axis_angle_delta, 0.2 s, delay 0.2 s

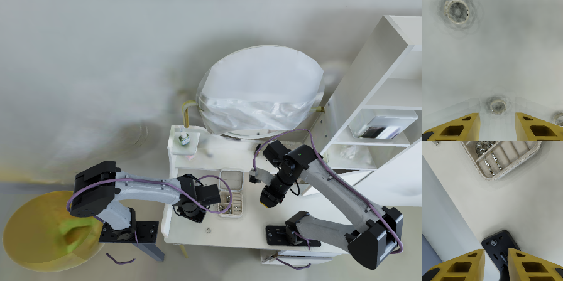R 84 -186 143, -22 28 -94, 78 -53 -34, 18. L 59 65 34, 2 -7 -100, -35 -93 6, 28. Camera -191 19 896, 57 -1 -82, 2 -100 3

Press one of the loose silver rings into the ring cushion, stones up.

right position: -0.1 1.1 0.4; rotation: 0.64 0.63 0.44 7.7; gripper: 1.5
left position: 0.0 0.0 0.0; rotation: 0.96 0.26 -0.04 0.1; gripper: 2.8
